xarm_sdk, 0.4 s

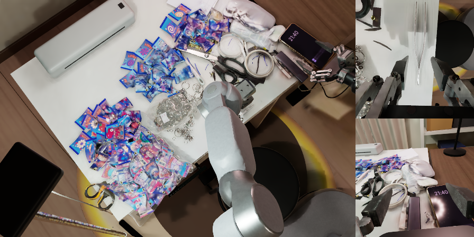R 538 -214 117, 94 13 -32, 14 -99 0, 88. L 532 79 40, -1 -25 -97, -100 0 1, 37. Camera 344 435 1347, 21 -16 -96, -62 -79 0
right.set_servo_cartesian([538.3, -213.5, 117.1, 179.8, -71.6, 8.3])
right.set_gripper_position(850)
left.set_servo_cartesian([532.1, 78.9, 40.4, 179.6, -14.3, -90.1])
left.set_gripper_position(357)

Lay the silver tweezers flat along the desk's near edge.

left.set_servo_cartesian([531.1, 77.1, 103.5, 179.6, -14.7, -90.0])
left.set_gripper_position(370)
